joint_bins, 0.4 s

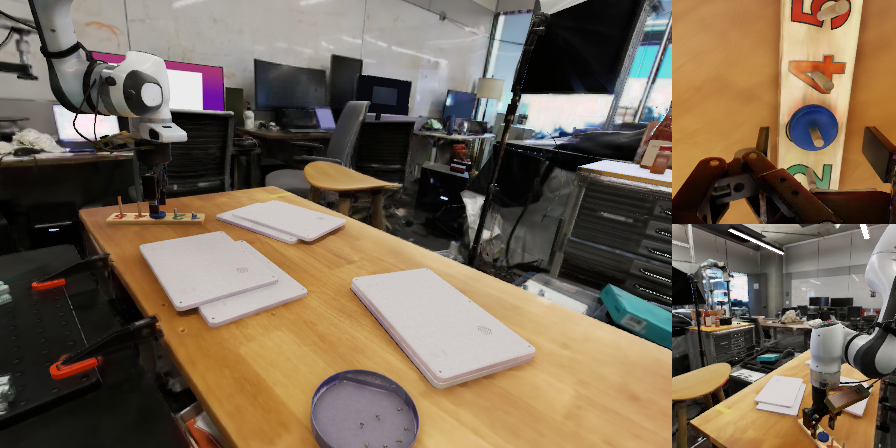R joints 42 26 0 -131 0 157 72, 386 352 37, -1 0 -100, 50 87 -1, 66. Camera 107 -541 333, 67 66 -34, 72 -69 8

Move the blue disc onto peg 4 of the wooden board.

128 132 128 129 128 131 128 205
